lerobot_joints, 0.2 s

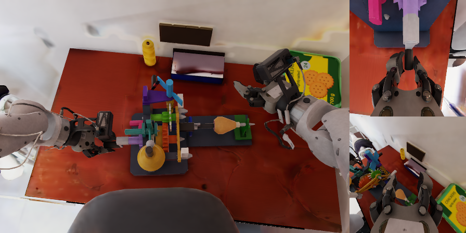R joints 87 -79 -103 -120 44 -31 -32, 491 -198 291, 73 58 -36, 62 -78 0, 59. L joints -57 -62 86 -105 18 -36 31, 378 168 83, 0 -66 -75, -100 -2 2, 21. Camera 167 -24 852, 37 0 -93, 0 -100 0
{"right_j1.pos": 87.3, "right_j2.pos": -79.0, "right_j3.pos": -103.0, "right_j4.pos": -119.8, "right_j5.pos": 43.9, "right_j6.pos": -31.0, "right_j7.pos": -31.8, "right_grip.pos": 49, "left_j1.pos": -56.9, "left_j2.pos": -62.3, "left_j3.pos": 86.2, "left_j4.pos": -104.7, "left_j5.pos": 18.5, "left_j6.pos": -35.7, "left_j7.pos": 30.6, "left_grip.pos": 18}

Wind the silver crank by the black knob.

{"right_j1.pos": 87.3, "right_j2.pos": -79.0, "right_j3.pos": -103.0, "right_j4.pos": -119.8, "right_j5.pos": 43.9, "right_j6.pos": -31.0, "right_j7.pos": -31.8, "right_grip.pos": 49, "left_j1.pos": -56.1, "left_j2.pos": -62.6, "left_j3.pos": 85.5, "left_j4.pos": -102.5, "left_j5.pos": 18.0, "left_j6.pos": -36.2, "left_j7.pos": 30.8, "left_grip.pos": 0}
